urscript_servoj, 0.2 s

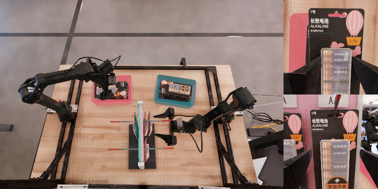R joints 23 99 25 87 21 -4, -99 -60 225, -1 98 22, 100 1 -1, 79. L joints 30 82 62 -52 4 25, 142 189 136, 10 -32 -94, -99 -8 -8, 50. Camera -312 -7 1026, 42 2 -91, 1 -100 -1
servoj([0.4055, 1.7293, 0.4331, 1.5207, 0.3749, -0.0769]) # right
rq_move(2) # right
servoj([0.5253, 1.4381, 1.0786, -0.8989, 0.0643, 0.4416]) # left
rq_move(95) # left

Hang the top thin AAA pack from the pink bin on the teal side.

servoj([0.4179, 1.6698, 0.3894, 1.4829, 0.3886, -0.0737]) # right
rq_move(0) # right
servoj([0.4712, 1.3714, 1.0250, -0.8651, 0.0365, 0.4056]) # left
rq_move(226) # left
